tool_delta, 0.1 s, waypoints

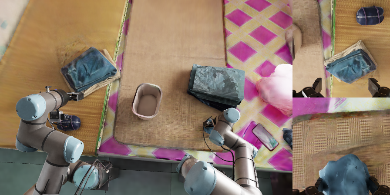R 427 1212 238, 0 100 0, -99 0 11, 84. L -350 821 320, 2 87 49, -100 0 4, 88. Camera 1253, 0 94 34, 100 0 0

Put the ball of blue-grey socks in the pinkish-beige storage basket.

R496535432500500501460
